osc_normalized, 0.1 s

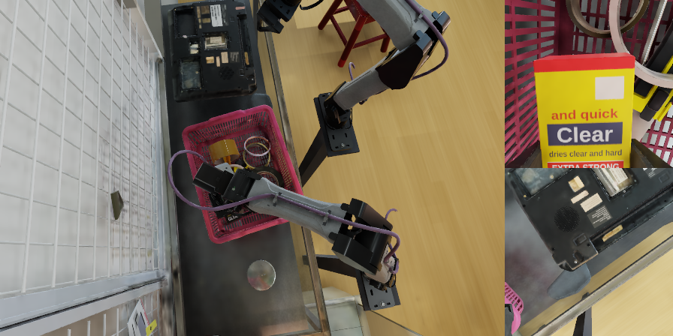R 193 -426 310, 39 -28 -88, -59 -81 -1, 90. L 374 -11 87, 21 -4 -98, -95 -24 -20, 41. Camera 324 130 928, -4 -27 -96, -99 16 0

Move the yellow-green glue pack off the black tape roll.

[0.000, 0.000, 0.000, 0.000, 0.000, 0.000, -1.00, 0.000, -0.003, -0.001, 0.000, 0.000, 0.000, 1.00]
